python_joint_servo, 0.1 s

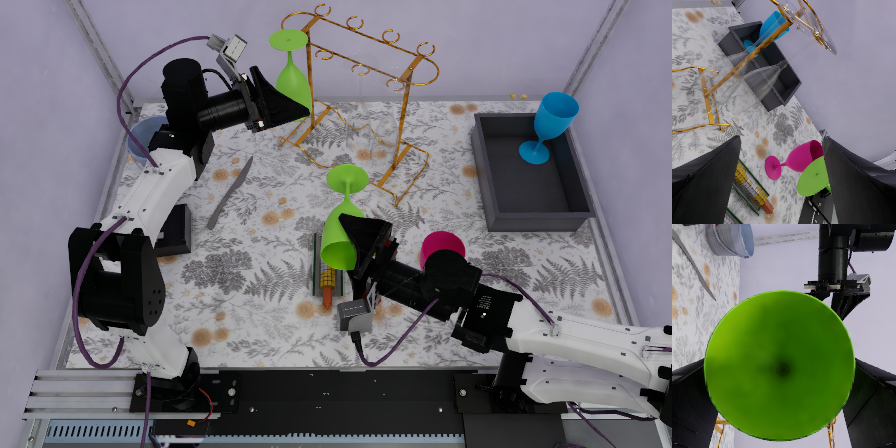R joints 65 56 32 21 1 -81, 188 7 278, 44 90 -5, 15 -2 99, 78. L joints -8 97 80 11 56 -44, 426 91 318, 45 -89 -7, -58 -35 74, 66. Camera -173 11 945, 50 1 -86, 1 -100 -1
right.servo_j([1.134, 0.970, 0.558, 0.362, 0.017, -1.419])
right.gripper.move(0.078)
left.servo_j([-0.139, 1.697, 1.402, 0.190, 0.970, -0.763])
left.gripper.move(0.066)

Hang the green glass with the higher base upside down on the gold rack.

right.servo_j([1.088, 0.899, 0.496, 0.380, -0.051, -1.558])
right.gripper.move(0.060)
left.servo_j([-0.143, 1.659, 1.311, 0.294, 1.138, -1.004])
left.gripper.move(0.065)
